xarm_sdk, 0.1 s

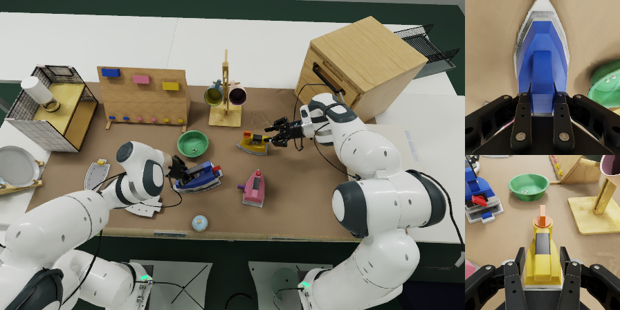R 582 -161 116, 10 85 -52, 99 -12 0, 49. L 396 156 84, 19 -42 -89, 92 40 1, 25. Camera -28 -24 1046, 48 1 -88, 3 -100 1
right.set_servo_cartesian([581.8, -160.6, 116.1, -179.8, -58.8, 83.2])
right.set_gripper_position(478)
left.set_servo_cartesian([395.8, 156.2, 84.2, 179.4, 27.7, 113.4])
left.set_gripper_position(242)

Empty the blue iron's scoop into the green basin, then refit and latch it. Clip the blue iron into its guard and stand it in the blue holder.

right.set_gripper_position(482)
left.set_servo_cartesian([398.3, 152.6, 76.6, 179.6, 23.4, 112.5])
left.set_gripper_position(2)
